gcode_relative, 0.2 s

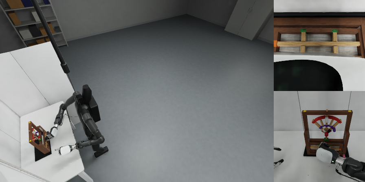R 519 20 115, 86 -3 -50, 4 100 0, 21, tips -58 132 172, -53 176 166, -41 122 106, -58 127 97, -85 124 93. L 404 264 171, 66 -61 -44, 69 26 67, 47, tips -5 118 188, -5 186 181, 5 124 115, 24 130 113, 45 130 116. Camera -29 1224 1692, -37 -59 -72, -84 53 0

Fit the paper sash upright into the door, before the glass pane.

T1 G91 G1 X2.3 Y-0.1 Z-0.1 A0.0 B0.0 C1.0 S0.0
T2 G91 G1 X0.0 Y0.0 Z0.0 A0.0 B0.0 C0.0 S50.2
